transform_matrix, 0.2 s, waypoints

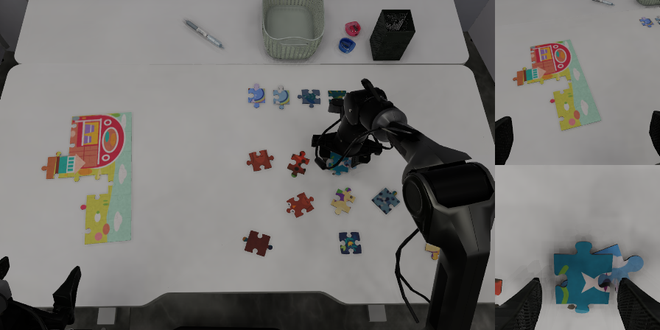R 411 -210 23, 0 0 -100, -12 -99 0, 55. L 101 297 246, 84 -6 -53, -9 -100 -2, 100. Camera -5 0 863, 42 0 -91, 3 -100 2
right matrix: 0.992 -0.124 0.002 0.411 -0.124 -0.992 -0.001 -0.210 0.002 0.000 -1.000 0.023; gripper: 0.055
left matrix: 0.528 -0.088 0.845 0.101 -0.062 -0.996 -0.065 0.297 0.847 -0.018 -0.531 0.246; gripper: 0.100

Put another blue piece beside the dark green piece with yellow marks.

right matrix: 0.994 -0.112 0.003 0.409 -0.112 -0.994 0.002 -0.211 0.003 -0.002 -1.000 0.014
left matrix: 0.528 -0.088 0.845 0.101 -0.061 -0.996 -0.066 0.297 0.847 -0.016 -0.531 0.246
